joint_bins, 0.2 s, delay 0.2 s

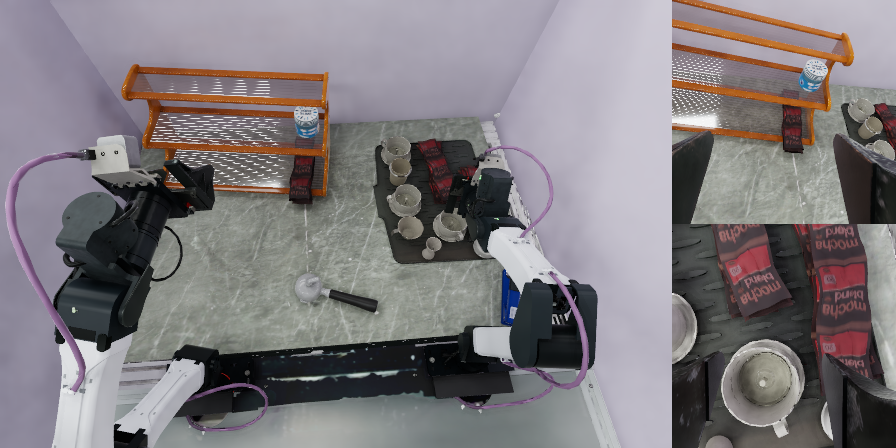R joints -6 79 43 0 5 3, 374 -354 119, 79 -17 -59, -21 -98 0, 73. L joints -14 51 79 -33 -5 -13, 276 245 442, 99 -15 -8, -13 -96 24, 88. Camera -100 17 957, 45 -3 -89, -7 -100 0

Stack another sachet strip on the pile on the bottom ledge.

112 137 126 137 115 120 209 128 128 128 128 128 128 255
